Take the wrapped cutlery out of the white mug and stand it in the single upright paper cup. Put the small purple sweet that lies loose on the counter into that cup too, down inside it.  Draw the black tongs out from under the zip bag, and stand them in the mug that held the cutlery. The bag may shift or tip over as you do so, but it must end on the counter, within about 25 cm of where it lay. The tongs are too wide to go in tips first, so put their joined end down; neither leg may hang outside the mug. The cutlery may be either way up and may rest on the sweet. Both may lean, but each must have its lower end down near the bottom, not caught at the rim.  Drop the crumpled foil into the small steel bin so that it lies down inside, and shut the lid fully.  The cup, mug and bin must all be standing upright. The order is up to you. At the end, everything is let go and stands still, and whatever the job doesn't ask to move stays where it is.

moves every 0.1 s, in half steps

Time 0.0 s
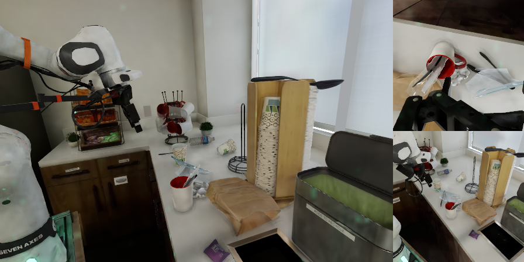C516 R444547421521597512450500587088e348469327

R516510511498508504500
R530520520497516510500
R551530534494526515500
R570536545493534518500
R580542552490536520500
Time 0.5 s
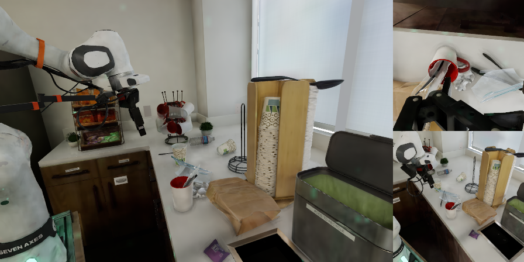C516 R448551423516598507461499592088e355464334

R585546556491536522500
R585550556491536522500
R586550553493536520500
R586552547492534519500
R586552543491532517500
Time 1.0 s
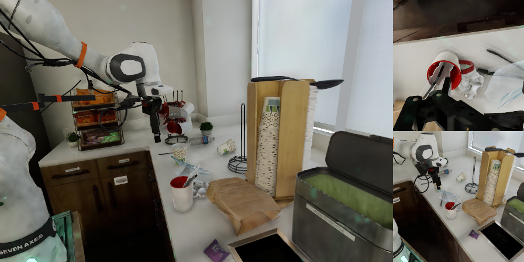C516 R461561430503600501482499598088e375457352

R585554538492532516500
R582554535492530516500
R582556528491528514500
R582556525491528514500
R579558520491526514500
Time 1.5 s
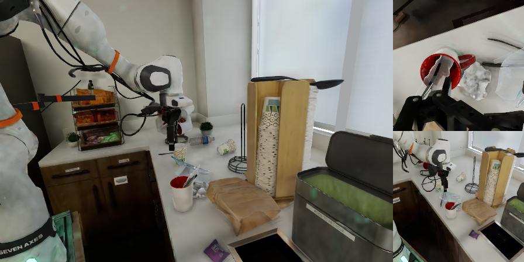C516 R473571434494600498498502600088e394457362

R578560516491524514500
R576562510491524514500
R576562504493522513500
R576562500493522513500
R575562496491520512500
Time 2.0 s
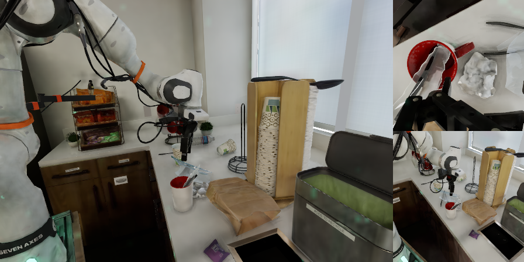C516 R484583436486599497512505599088e413463369

R574562494491518512500
R571562494493518510500
R555542496493514508500
R550538497493512508500
R545530496494510505500
